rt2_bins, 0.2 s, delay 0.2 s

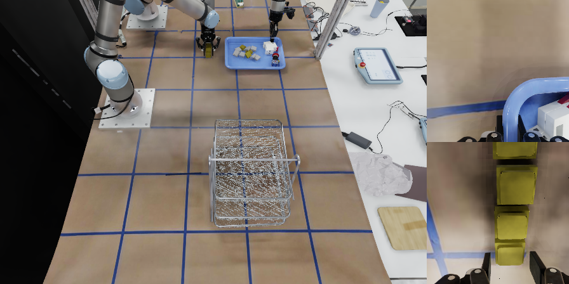R 397 6 20, 0 -37 -93, 100 1 0, 45. L 775 122 20, -1 -26 -96, -2 -96 26, 16. Camera 430 -1127 988, 0 49 -87, 100 0 -1

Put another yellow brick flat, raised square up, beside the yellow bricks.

0 128 128 136 139 130 151 123 128 128 128 128 128 128 254
